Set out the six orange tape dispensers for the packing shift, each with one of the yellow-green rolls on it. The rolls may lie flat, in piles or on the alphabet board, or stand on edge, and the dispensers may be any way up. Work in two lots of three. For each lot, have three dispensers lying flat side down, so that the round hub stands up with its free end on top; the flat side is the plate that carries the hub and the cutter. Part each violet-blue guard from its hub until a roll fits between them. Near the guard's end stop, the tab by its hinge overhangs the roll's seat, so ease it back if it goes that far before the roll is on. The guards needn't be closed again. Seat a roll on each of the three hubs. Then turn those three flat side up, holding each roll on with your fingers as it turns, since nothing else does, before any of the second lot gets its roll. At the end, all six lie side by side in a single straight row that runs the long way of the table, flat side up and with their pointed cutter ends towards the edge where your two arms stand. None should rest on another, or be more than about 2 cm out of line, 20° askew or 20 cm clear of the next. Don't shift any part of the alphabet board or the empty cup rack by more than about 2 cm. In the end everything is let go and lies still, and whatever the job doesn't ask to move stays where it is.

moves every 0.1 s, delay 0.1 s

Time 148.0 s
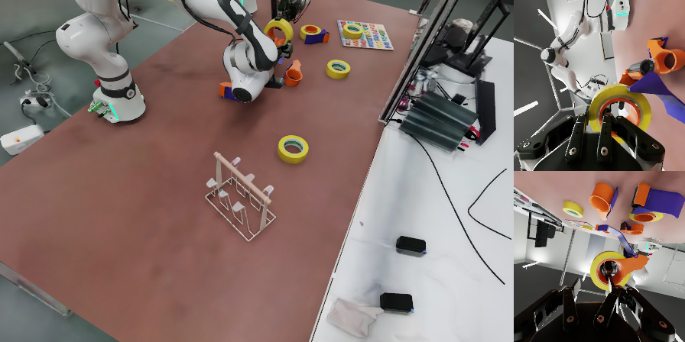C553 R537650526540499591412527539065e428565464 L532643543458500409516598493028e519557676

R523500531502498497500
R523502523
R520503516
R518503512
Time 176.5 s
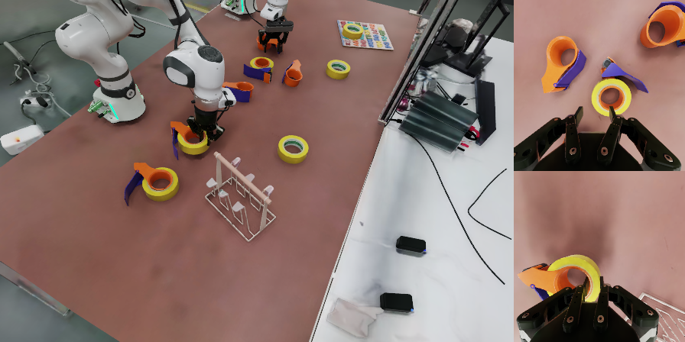C553 R467702432490600500594509466027e402551470 L532696578498600499402498480061e505559670

R494500500 L501501496
R494500501 L501500496
R494500501 L501500497
R494500501 L501500497
R494500501 L501500497
R494500501 L501500497
R494500501 L501500497
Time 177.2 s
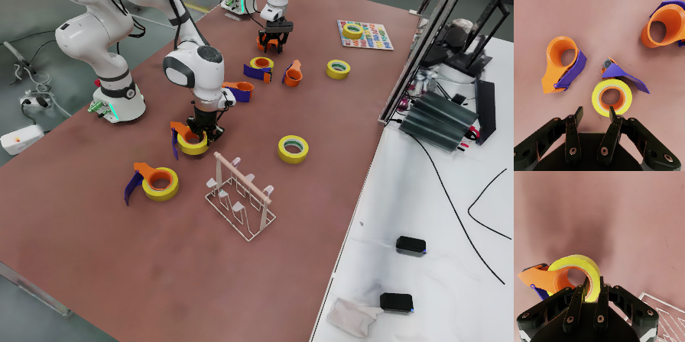C553 R467702432490600500594509466027e402551470 L532696578499600499402499480061e505559670

R495499501 L501501498
R497498501
R499497501
R500496501
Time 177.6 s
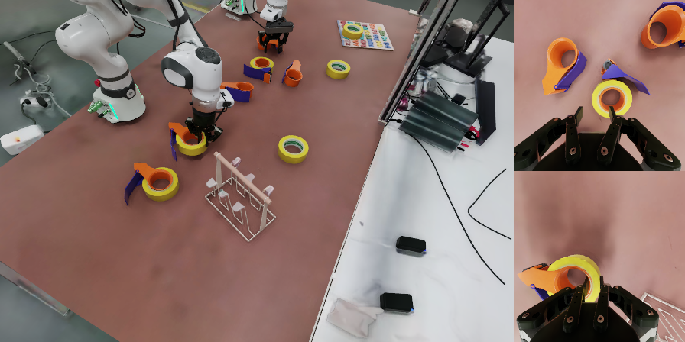C553 R465703432490600500594509467027e402551470 L532696577499600499402499480061e505559669

R500496501
R500496501
R500496501
R500496501
R500501501500500501490 L500510499
R500507501 L501520499500501499500
R500512501501500502490 L501531497
R500517501501500503490 L501539496
R501519501501500503490 L500540495499502499500
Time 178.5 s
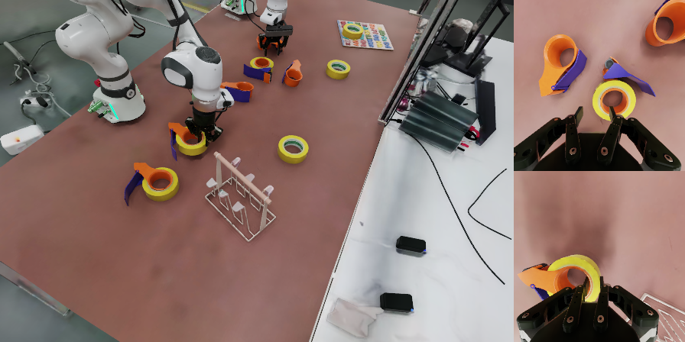C553 R465703432490600500594509468027e402551470 L533701577500600499402500480061e505561666

R502520501502501503490 L499538494
R504520500501501502490 L499528494
R505518499 L499520495
R506517498 L499509495
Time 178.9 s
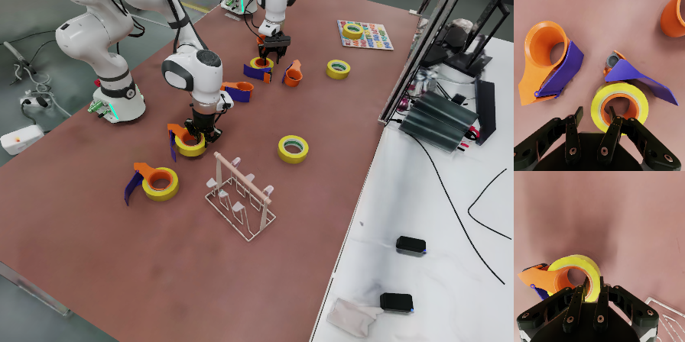C553 R464706432489599500595511469027e404552469 L534712577502600500402502481061e505567660

R506517498 L498503496
R506515498501502502490 L498499497498501501460
R506513499501503502490 L498498498498501502460
R507511498501503501490 L498499499498501502460
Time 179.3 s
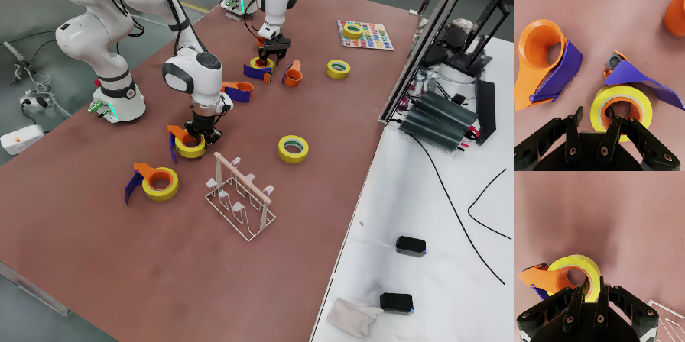C553 R464708432488599500595511470027e405552468 L534714576503600499402503481051e505568659

R508510498 L497499500499501502460
R508510498 L498499500499501502473
R507510498 L498499500499501502473
R507510498501503501490 L498499500499501502473
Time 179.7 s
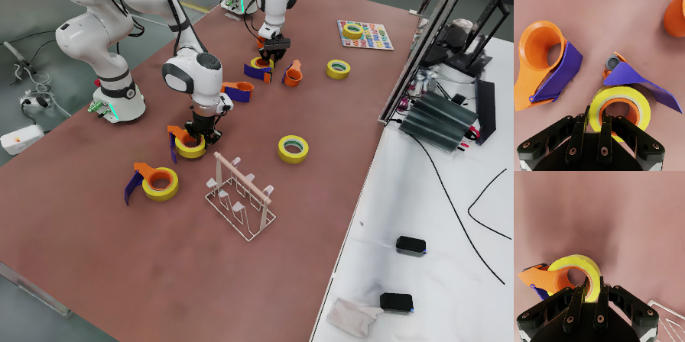C553 R464708432488599500595511470027e406552468 L534714576503600499402503481028e505568659

R507510499 L498499500
R505508499 L498499500
R504506500 L498499501
R503503500 L498499501
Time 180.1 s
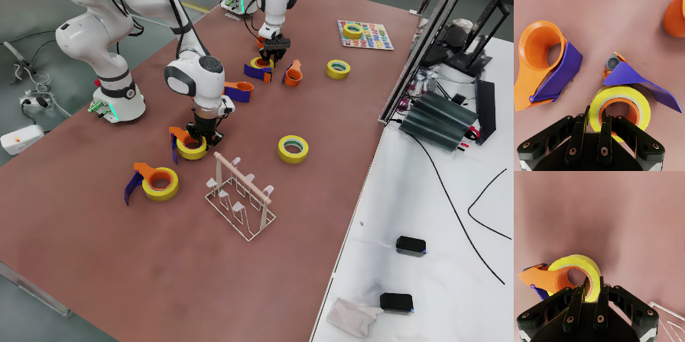C553 R465710432488599501594512469027e408553467 L534714576502600499402502481028e505568659

R502502500500501501523 L498499501
R502502500500501501523 L498499501
R502502500500501501523 L498499501
R501502501500501501513 L498499501
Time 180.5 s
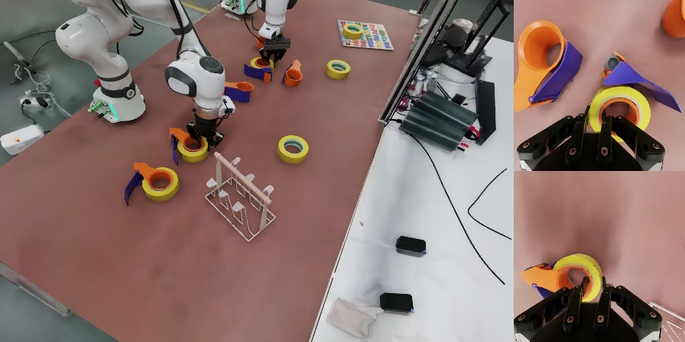C553 R466710432488599501594512469042e408554466 L534714576502600499402502482028e506568659

R500503501 L498499501
R499503502 L498499501
R499503502 L498499501
R499503502 L498499501
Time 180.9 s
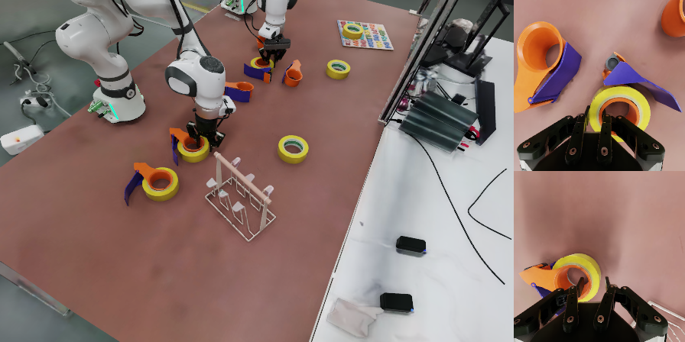C553 R466710431488599501594511469049e408554466 L534714575502600499401501483028e506568659

R499503502 L499499502
R499503502 L499499502
R499503502 L499499502
R499503501 L499499502
R499503501 L499499502
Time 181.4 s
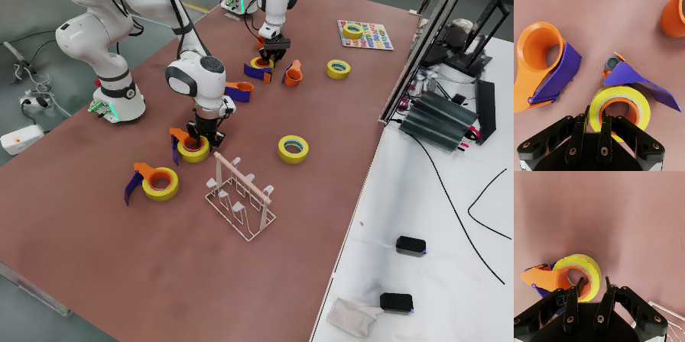C553 R466710432488599501594512468049e408554466 L534714575501600498402501483028e506568659

R500502500 L499499502
R500495500 L499492501
R500488499 L499484501
R501469500 L499464500
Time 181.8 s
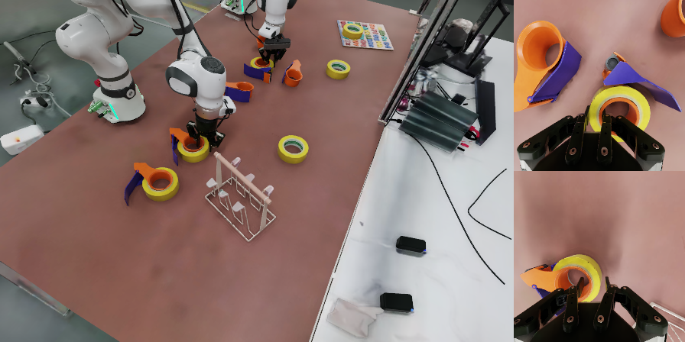C553 R466710432487599501594513468049e408553467 L533714576501600498402501482028e506568660

R501451502501501499500 L500445499499499500490
R506441514504510497500 L501436496495498503490
R510438527508518494500 L503434493490496505490
R518446548516533493500 L505445488482493510490
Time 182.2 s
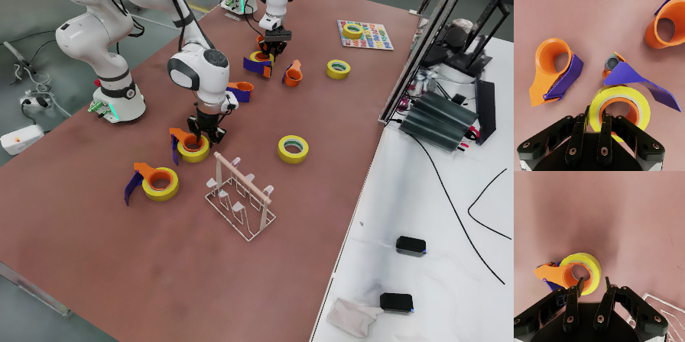C553 R467701432486599503592514462049e404551470 L533702573500600494402498481028e506563665

R525456562522545493500 L505458484476491513490
R532463572527554497500 L508467478471489516490
R536468575531558501500 L508473477472489516490
R527477553523541501500 L507480482479492512490
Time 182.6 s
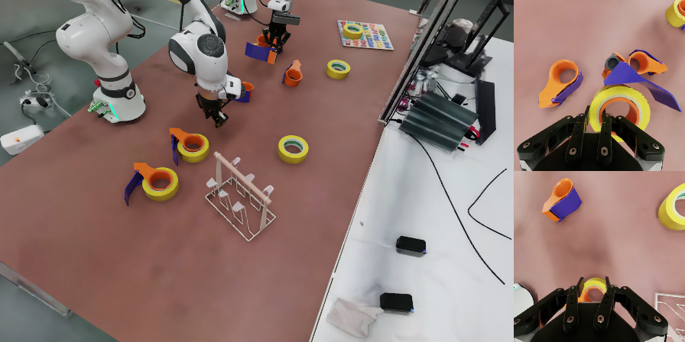C553 R475688449498596528566523428049e396549475 L533690568486594468406477475028e510557674

R529476553526540505505 L506478478480493513490
R520482537519528503505 L503480479485494510490
R527478547525535506505 L503474471480493514490
R535476557532541511500 L504470464475492519490
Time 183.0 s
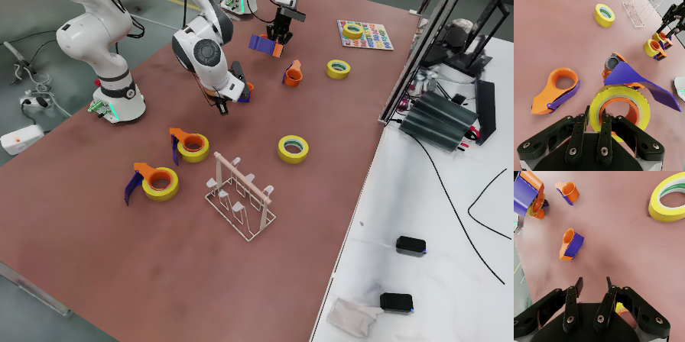C553 R481683464508587549532544416054e396549476 L534686565478583449412461474028e516556677

R541472569539547517500 L505465457469492523490
R545472573544546523500 L508463452467494526490
R546473573547544526500 L512464450466494528490
R547474572550539530507 L513465449467495529490
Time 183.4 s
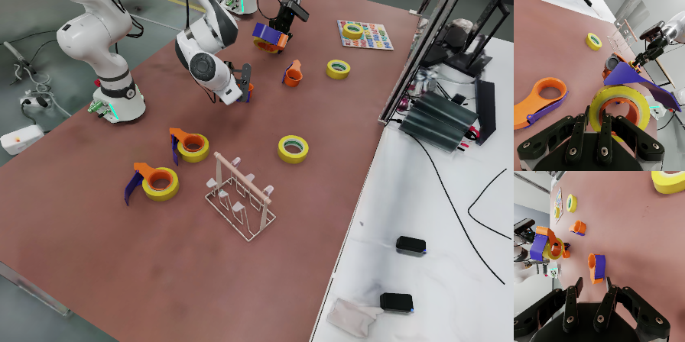C553 R491674485522566572484575436054e399549475 L533678558468560426425436481028e522557679

R548475570552535533507 L513466449467495530490
R548475568553529535508 L512468452469496528490
R549476566553525536500 L511470455471498527490
R545479558548519533500 L510476463477499521490
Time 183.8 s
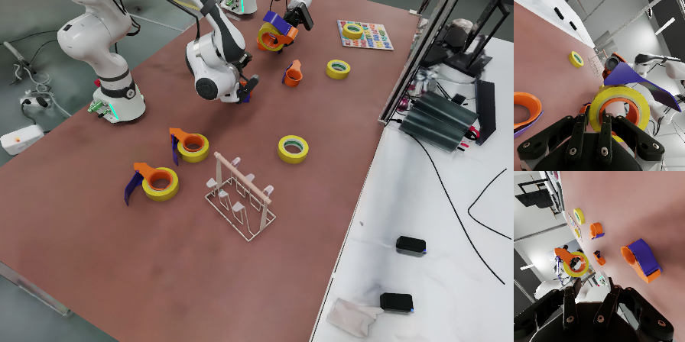C553 R502665509533531589441580494062e409553472 L535670549460524412447415501028e533563677

R541483551542514528500 L509480469482499516490
R537488542529509519500 L508484477488499511490
R534492537519507512500 L505486482492500507490
R529494527510505505500 L504486486494500504490
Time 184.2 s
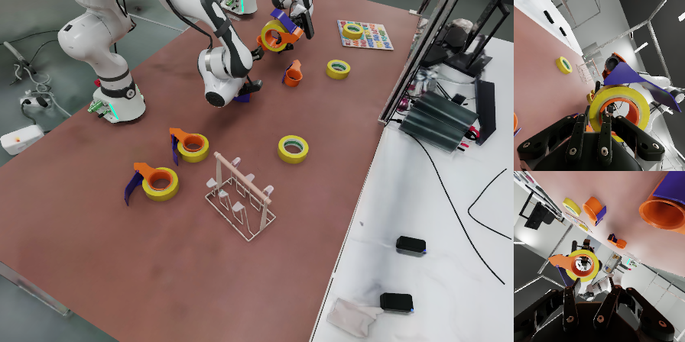C553 R511661526538505593421554529063e421559470 L537668543459506409459410513028e541570674

R524493520505505502500 L504487489495501503490
R519495508502505500500 L504487490496501503490
R515496501501506500500 L504489491496501503490
R513498496500506500500 L503489491496501504490
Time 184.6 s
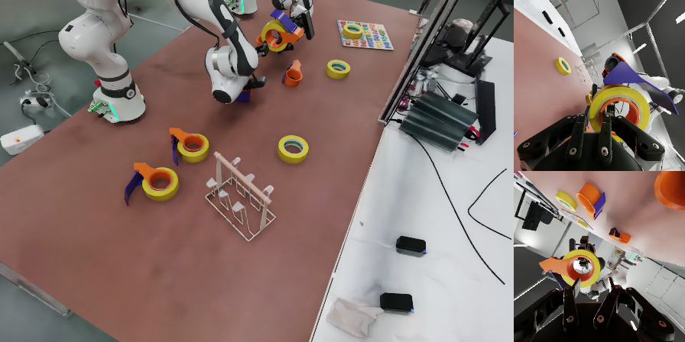C553 R515660534537500593419550532063e425561470 L537667542459504409459410514028e542571674

R512500496500506500500 L503489491496501504490
R511500496500506499500 L503489491496501504490
R511500496500506499500 L503490491496501504490
R511500496500505499500 L503490491496501504490
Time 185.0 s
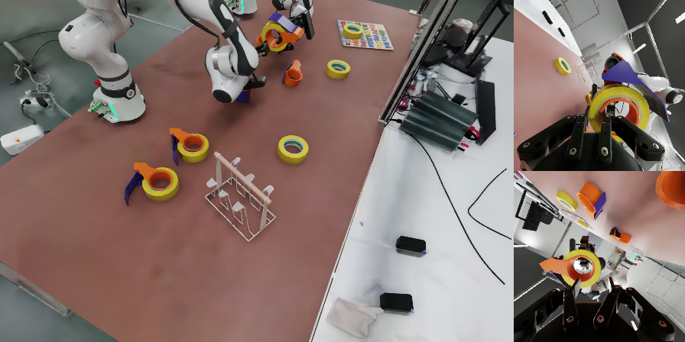C553 R515660534537500593419549532063e425561470 L537666542459504409459410515028e542571674

R511500496500505499500 L504492492497500503490
R511500496500505499500 L503494493498500503490
R511500496500505499500 L503495494498500503490
R511500496500505499500 L503495494498500503490
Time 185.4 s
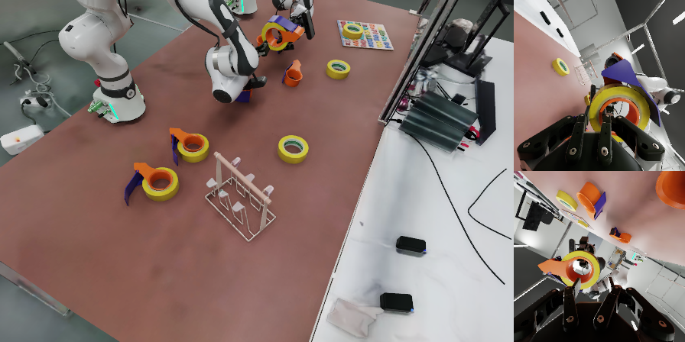C553 R516659534538500593419549533063e425561470 L537666541459503409459410516028e542571674

R509500497500505499500 L503495494498500503490
R506501498500503499500 L503495494498500503490
R503501499 L503495494498500503490
R501501499 L503495495498500503490
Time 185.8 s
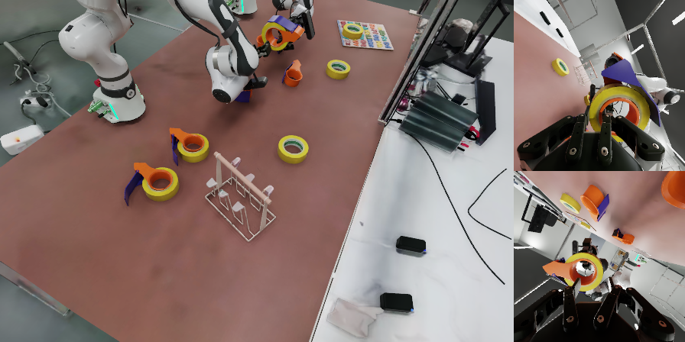C553 R518659533540500591420549535063e425561470 L537665541459502409460410516028e542571674

R501500499 L502497496
R501500499 L501499497
R501500498
R501500498
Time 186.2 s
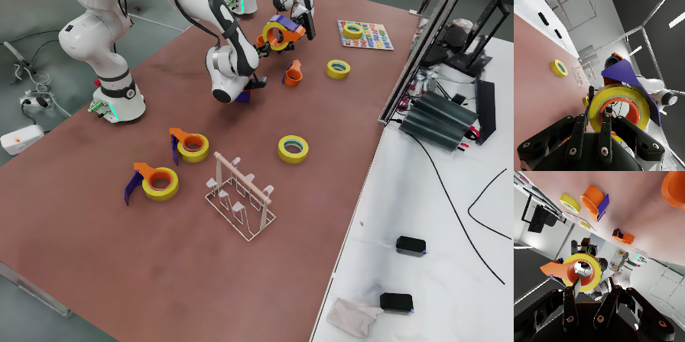C553 R518659533540500591420549535063e425561470 L538665540459500409461410517028e543572674

R501500498
hold
hold
hold
hold
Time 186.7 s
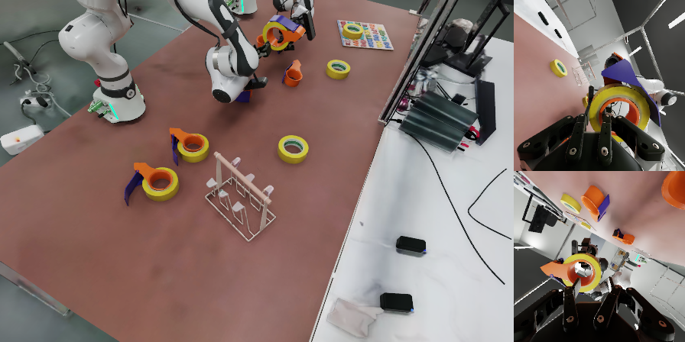C553 R518659533541500591421549536063e425561470 L538664540459500409461409518028e543573673

hold
hold
hold
hold
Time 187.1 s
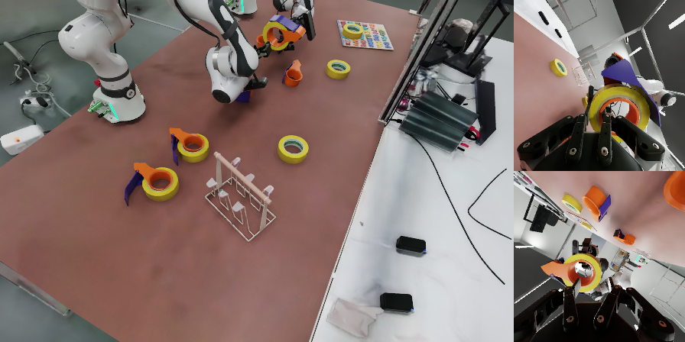C553 R518659532541500591421550536063e425561470 L538664540459500409462409517028e543573673

hold
R503499510499501501500
R507499519499502502500
R508498528499502503500
R509497533498502503500
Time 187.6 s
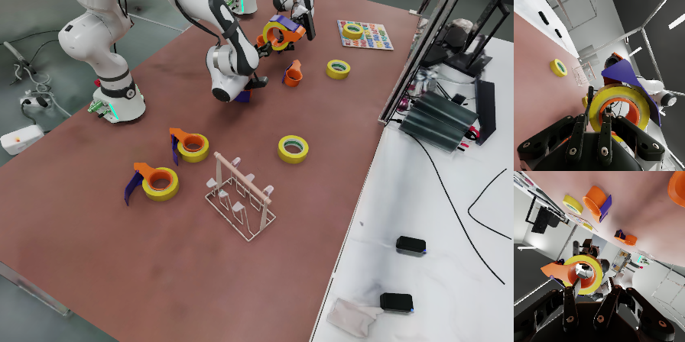C553 R520660535543500590421549538063e425561471 L538664540459500409462409517028e543573673

R508497528
R507496521
R506496514
R507496511
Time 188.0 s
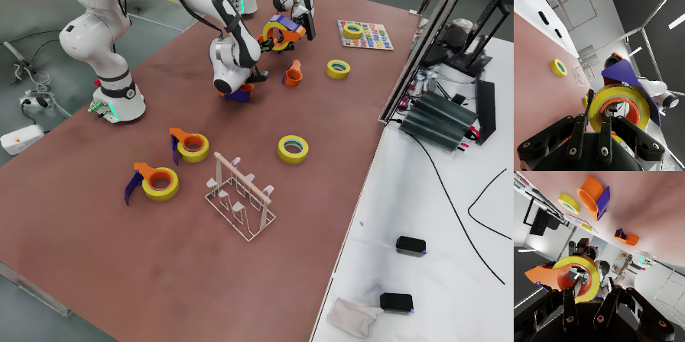C553 R522660543545502590421548538063e426561474 L538664540459500409462409517028e543573673

R507497511
R508498513
R506498511
R505499508
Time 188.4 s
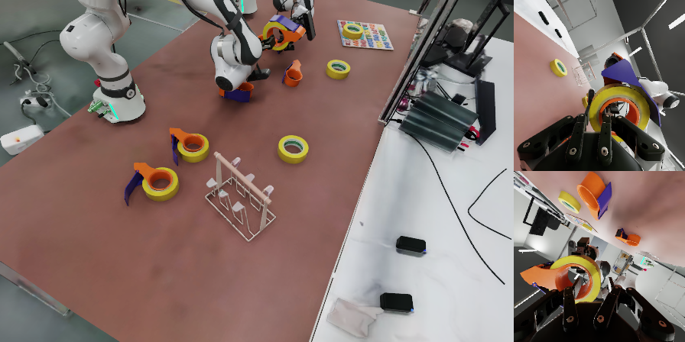C553 R523659546545502589421549538063e426561475 L538664540459500409462409517028e543573673

R504500504500499501460
R503500502501499501460
R503500502501499501460
R503500502500499501460
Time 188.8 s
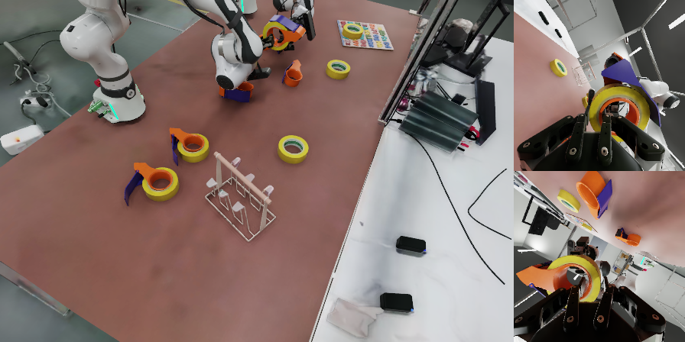C553 R524659547545502589421549538037e426561475 L538664540459500409462409517028e543573673

R502500503500499501470 L500500500500501500472
R502500502500499500470 L500500500500501500472
R502500502500499500470 L500500500500501500472
R502500502
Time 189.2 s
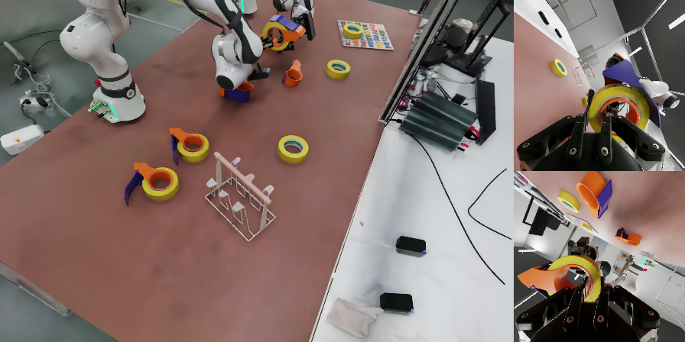C553 R524659547545502589421548538029e426561475 L538664540459500409462409517028e543573673

R502500502
R502500502
R502500502
R501500502
R501500503
R500500502 L498500500
R499499502 L498500500
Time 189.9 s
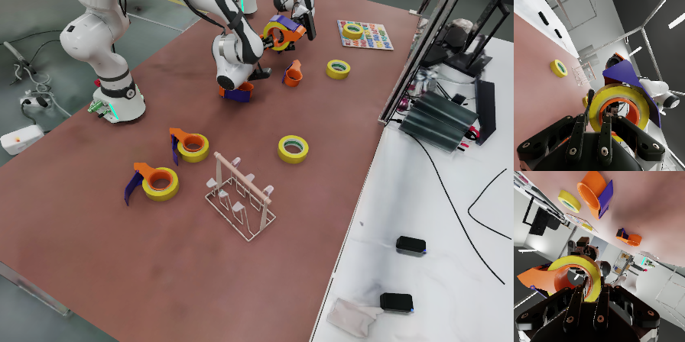C553 R525659547545502589422549538029e426562475 L538664540459500409462409518028e543573673

R499499502 L497499500
R499499502 L498499500
R499499502 L498499500
R499499502 L498499500
R499499502 L498499500
R499499502 L498499500500500500533
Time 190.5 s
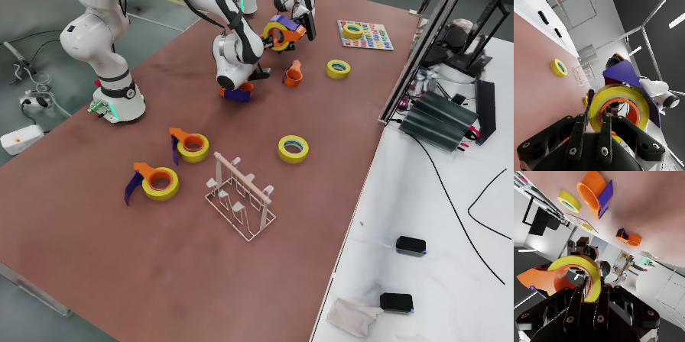C553 R525659547545502589421549538029e427562475 L538664540458500409462409518028e543573673

R499499502 L498499500500500500533
R499499501 L498499500500500500533
R500498501 L499503501501499499524
R501496498 L501507503502499498511
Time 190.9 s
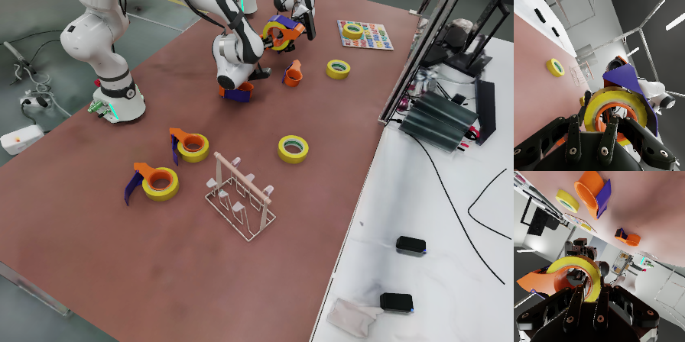C553 R524660548544503590421548538028e427562476 L537662539457498410464409520056e543573673

R502495495 L502508504502499498500
R502495494 L502508504502499498500
R501495495 L502508504502499498500
R501495495 L502508504502499498500
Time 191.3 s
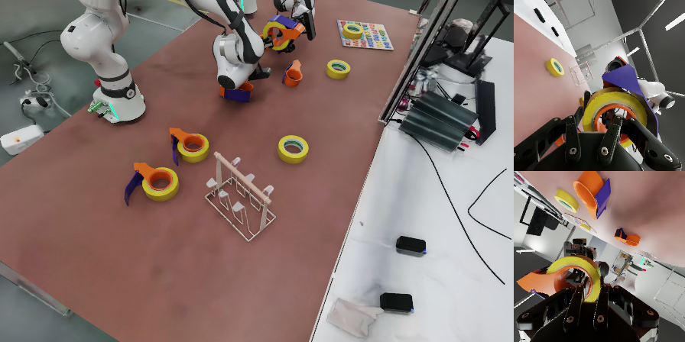C553 R524660548544503590421548537028e427562476 L537662539457498410464409520061e543573673

R501495495 L502508504502499498500
R501495495 L502508504502499498500
R501495495 L502508504502499498500
R501495496 L504506509
R500495496 L506504515
R497495491 L512501529
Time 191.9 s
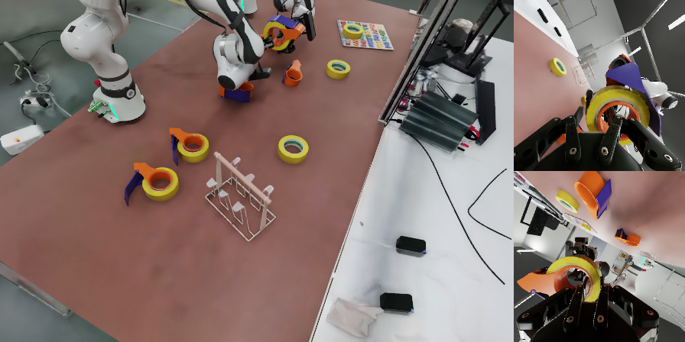C553 R525660548544503590421548538028e427562476 L538664540458500409463409517061e543573674

R493496485 L517498541
R490496480 L517494543
R486495477500499499490 L515492540499500498500
R482498475492498494490 L509494526503501494500
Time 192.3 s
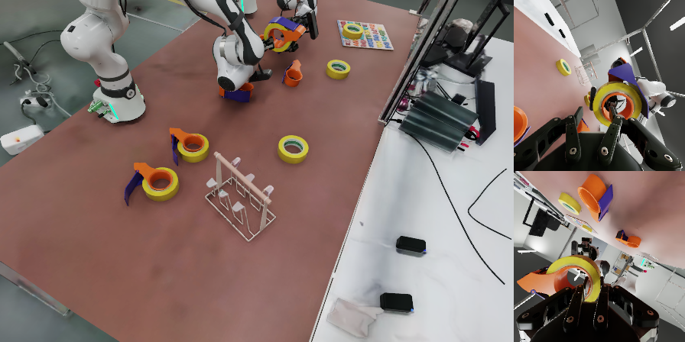C553 R525661545545503589421549538028e427562475 L543667549459501409463408516061e544571677

R478500474485497489490 L505496514507503491500
R472506467470493479490 L506501505514505486500
R466509460458490472490 L509506501520506483500
R462511452449483466490 L514508497525507480495
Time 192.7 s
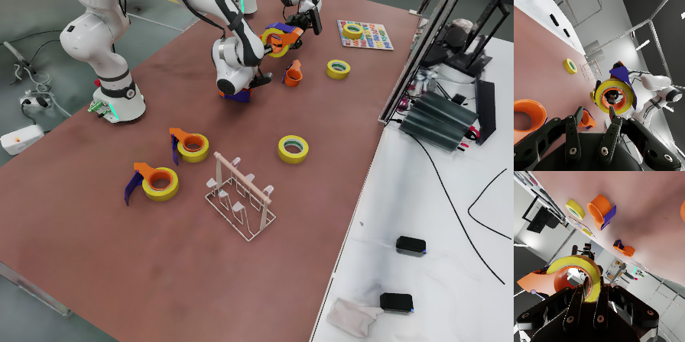C553 R523665537542514590427563525028e425561474 L547669554457513411455411509061e542568680

R458510447445478462490 L518509494527508478495
R457511445445472462490 L519509492528509478493
R456514446446467463490 L520511491528509478500
R456517447448460467490 L521514491528509479495
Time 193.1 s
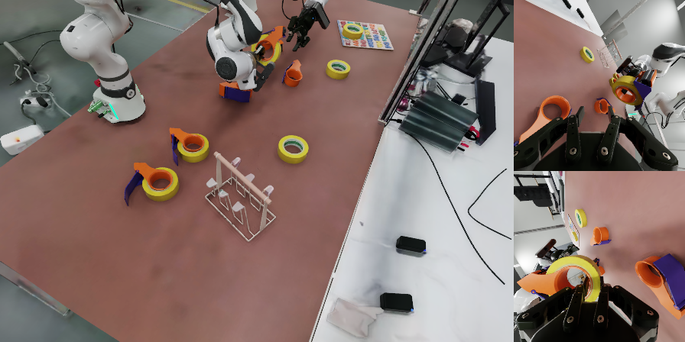C553 R515672521533549581456584467028e414554477 L552674554455548425436424490055e535564678

R456519447450456470490 L522517491527510480500
R458520447453451474490 L523518491527511480494
R459520446455447477490 L524521490527511481500
R459520445459443482490 L523524489528512482495
